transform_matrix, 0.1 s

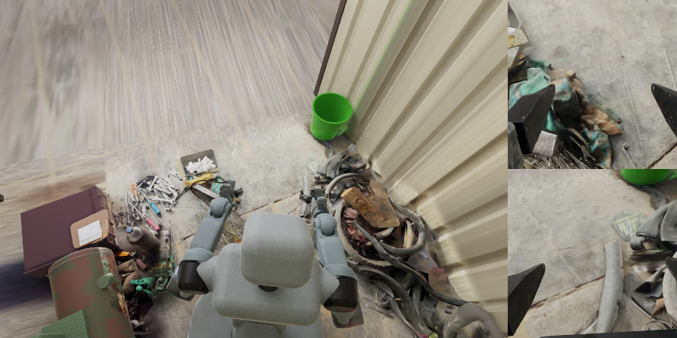R 546 -221 233, 82 10 -57, 14 -99 2, 101. L 542 197 175, 71 -7 -70, -10 -100 1, 81. Camera -122 49 1625, 48 3 -88, 11 -99 2
right matrix: 0.559 0.139 0.817 0.546 0.099 -0.990 0.101 -0.221 0.823 0.024 -0.567 0.233; gripper: 0.101
left matrix: 0.700 -0.097 0.707 0.542 -0.065 -0.995 -0.073 0.197 0.711 0.005 -0.703 0.175; gripper: 0.081

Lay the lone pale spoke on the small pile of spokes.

left matrix: 0.782 -0.071 0.619 0.554 -0.065 -0.997 -0.033 0.186 0.620 -0.015 -0.784 0.145; gripper: 0.058
